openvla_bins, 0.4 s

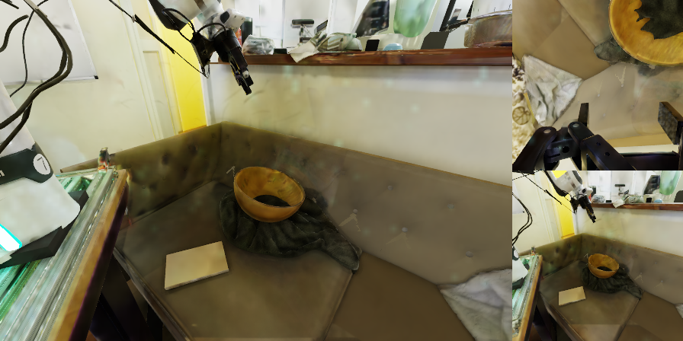R -22 -260 653, 47 88 6, -8 -2 100, 69. Camera 609, -2 -88 -48

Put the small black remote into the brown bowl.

160 57 125 156 126 113 238
